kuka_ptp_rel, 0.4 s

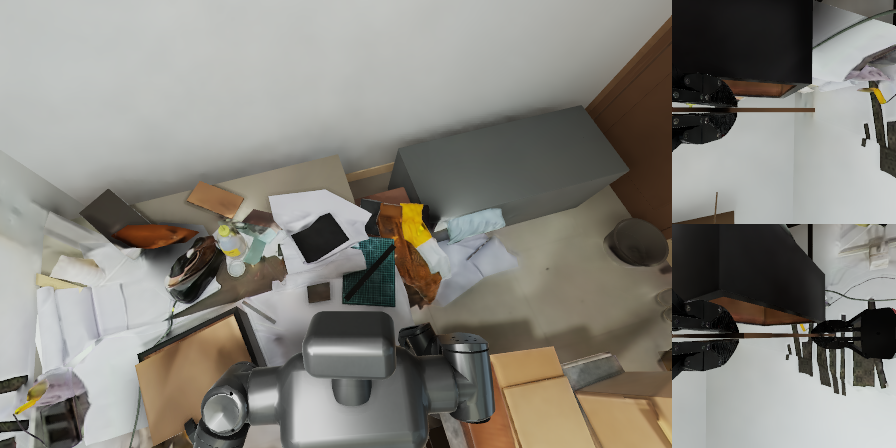R joints -21 -9 113 -80 68 22 -26, 38 295 203, 10 100 0, 0 0 100, 7. L joints 66 20 -6 -76 148 -3 -88, -83 485 199, 79 61 0, -1 0 100, 6. Camera 28 21 1394, 41 -2 -91, -6 -100 -1

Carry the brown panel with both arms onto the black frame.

R: PTP_REL {A1 0.18, A2 0.02, A3 -0.09, A4 0.23, A5 -0.09, A6 -0.09, A7 -0.61}
R: GRIP(21.9)
L: PTP_REL {A1 0.09, A2 -0.06, A3 0.12, A4 0.00, A5 0.22, A6 -0.37, A7 0.24}
L: GRIP(0.0)
